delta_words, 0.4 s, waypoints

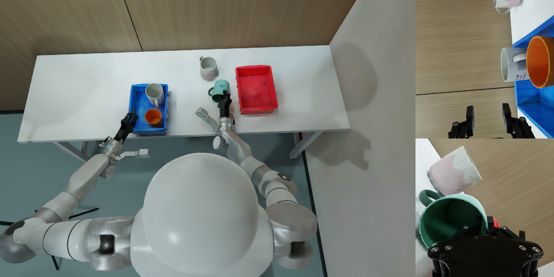R 76 1110 662, 2 -5 100, 49 -87 -5, 6. L -318 1018 498, 39 4 92, 1 100 -4, 37. Camera 1184, 0 93 36, 100 0 0

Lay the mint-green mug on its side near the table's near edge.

R left 5 up 30 near 5 ccw 1 close 6 L right 0 tipaway 0 open 1
